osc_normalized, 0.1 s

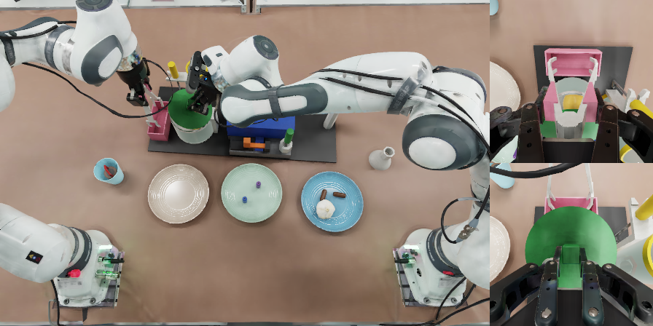R 435 196 168, 5 61 -79, 100 -7 1, 23. L 439 330 211, 0 1 -100, 100 -6 0, 49. Camera -81 26 1034, 34 1 -94, 0 -100 -1

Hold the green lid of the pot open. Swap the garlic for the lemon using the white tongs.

[-0.003, 0.008, -0.017, -0.012, -0.004, 0.002, 1.00, 0.000, 0.000, 0.000, 0.000, 0.000, 0.000, -0.15]
